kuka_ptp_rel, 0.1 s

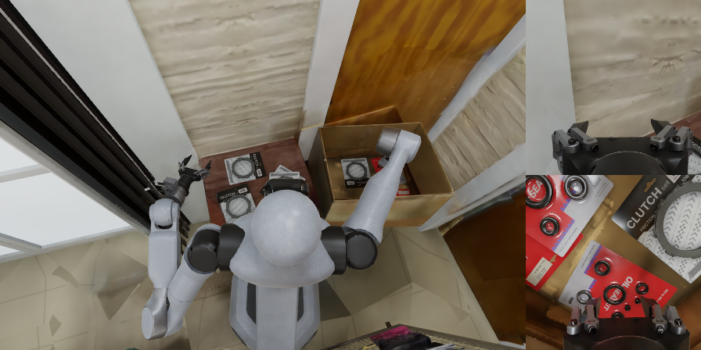R joints -137 -64 16 63 21 23 -11, 529 -578 -121, 17 -22 -96, 74 68 -2, 58. L joints 100 -62 -72 -135 -42 35 21, 415 324 155, 92 -27 -29, -27 -96 3, 90. Camera -176 34 1165, 45 2 -89, 2 -100 -2

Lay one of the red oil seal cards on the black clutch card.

R: PTP_REL {A1 -0.19, A2 0.23, A3 -0.07, A4 -0.66, A5 -0.10, A6 0.51, A7 0.05}
R: GRIP(59.9)
